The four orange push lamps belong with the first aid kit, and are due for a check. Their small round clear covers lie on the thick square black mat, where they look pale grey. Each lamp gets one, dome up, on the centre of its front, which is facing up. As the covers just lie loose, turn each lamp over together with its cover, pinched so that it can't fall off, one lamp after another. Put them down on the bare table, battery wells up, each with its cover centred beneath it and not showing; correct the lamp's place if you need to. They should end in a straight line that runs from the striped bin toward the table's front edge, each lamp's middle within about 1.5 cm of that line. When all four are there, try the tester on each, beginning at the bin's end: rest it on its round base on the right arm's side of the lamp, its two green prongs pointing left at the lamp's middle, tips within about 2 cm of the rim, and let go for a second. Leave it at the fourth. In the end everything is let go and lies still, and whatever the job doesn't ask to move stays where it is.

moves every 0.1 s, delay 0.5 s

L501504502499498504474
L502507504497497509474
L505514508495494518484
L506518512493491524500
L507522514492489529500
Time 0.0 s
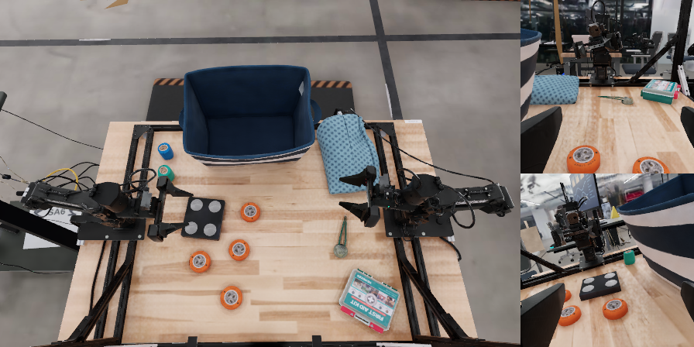C565 R553707332401502517517523596080 L449708320600498499499497400080

L507524514491489530500
L507524514490489531500
L507524514490489531500
L507524514491489531500
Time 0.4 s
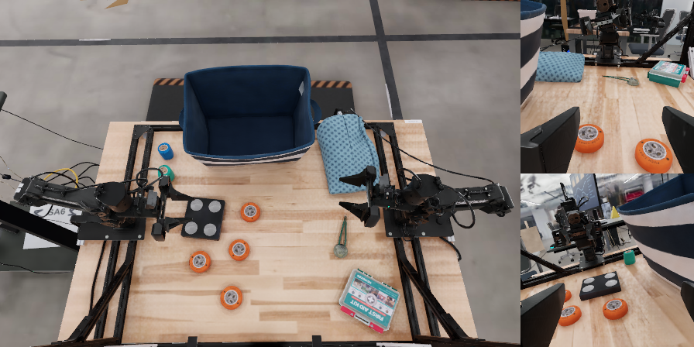C565 R553707332401502517517523596080 L450712322599516504505493400055

L507524513491489531500
L507523513491489531500
L507524513491489530500
L506523512491490529500
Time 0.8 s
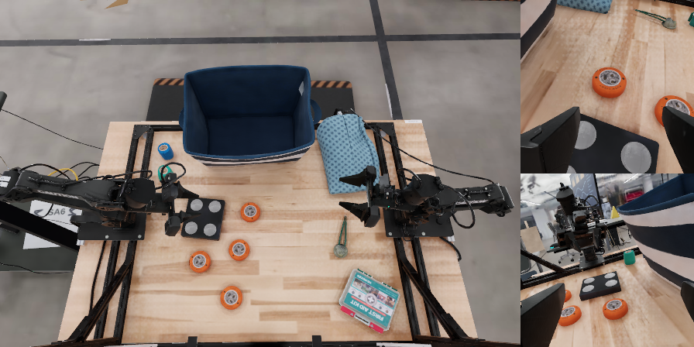C565 R553707332401502517517523596080 L452722328581557515525488404055

L506522511491490528500
L505519508494492521500
L504516506496495514500
L502511503498498506500
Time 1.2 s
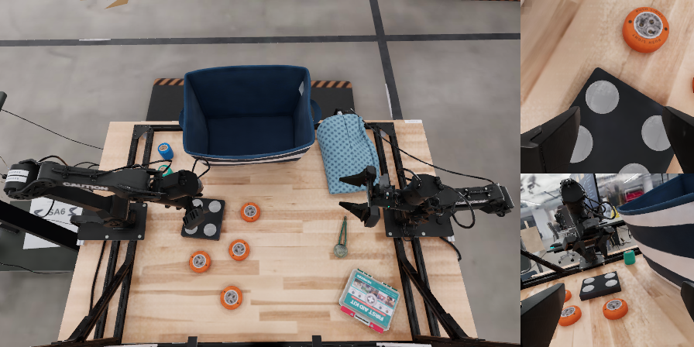C565 R553707332401502517517523596080 L455732334546588516545493411055

L502506501
L501502500
hold
hold
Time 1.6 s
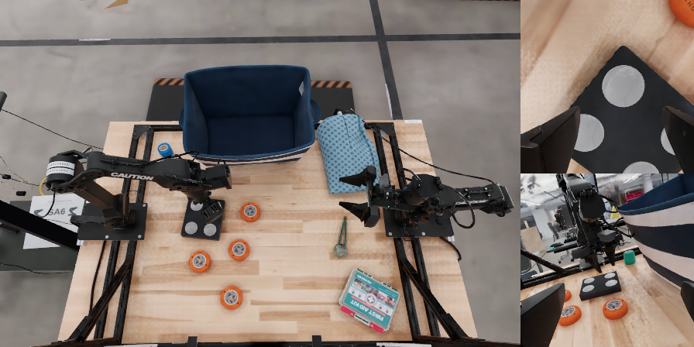C565 R553707332401502517517523596080 L456741338511599510556502417055

hold
L502501500
L503503499
L503505499
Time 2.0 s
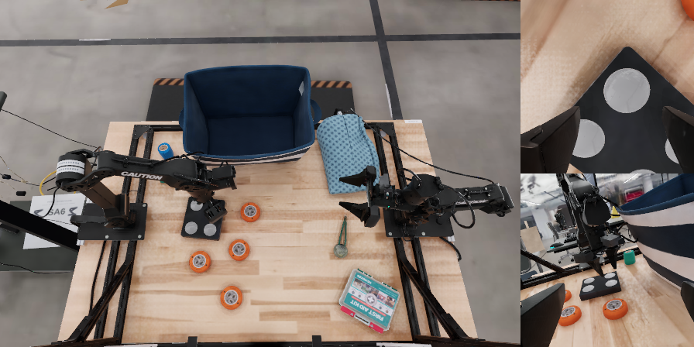C565 R553707332401502517517523596080 L457743338508599509557503418055

L503505499
L502504500
L502504500
L503504500
L503505500
L503505500
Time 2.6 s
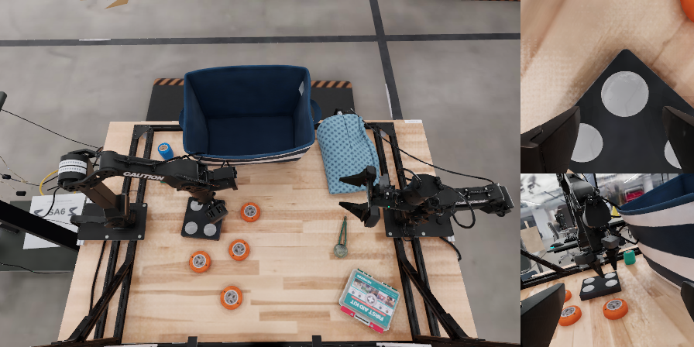C565 R553707332401502517517523596080 L458745338508599509557503418055

L502504499
L501504499
L500504500
L500505500
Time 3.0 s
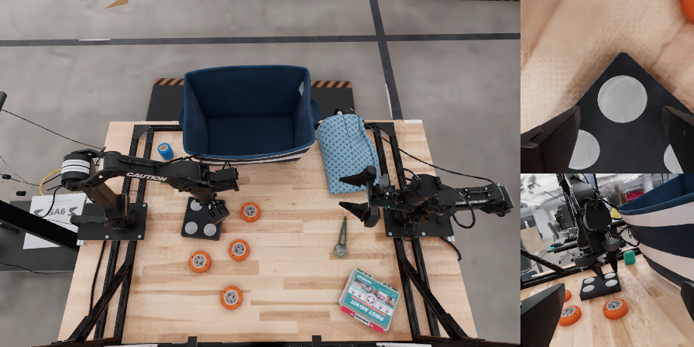C565 R553707332401502517517523596080 L458746338508599509557503418055

L500505500
L500505500
L500506500
L500506500
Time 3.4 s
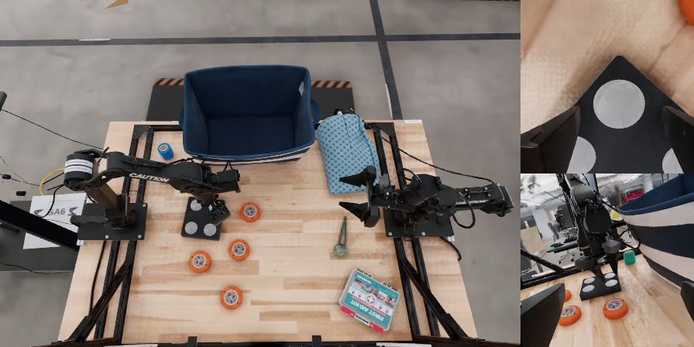C565 R553707332401502517517523596080 L459748337508599509557503418055

L500505500
L500504500
L499504500
L500504500
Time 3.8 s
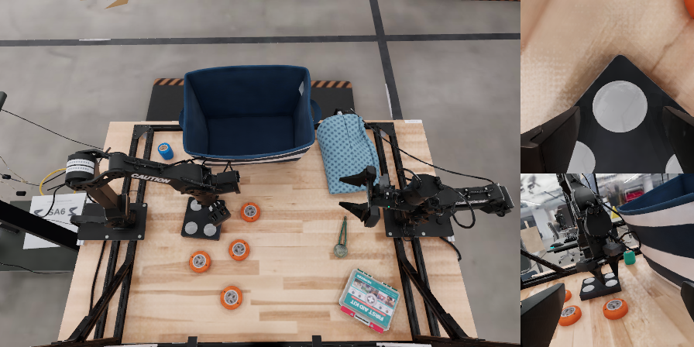C565 R553707332401502517517523596080 L459750337508599509557503418055

L500504500
L500504500
L499505500
L500505500
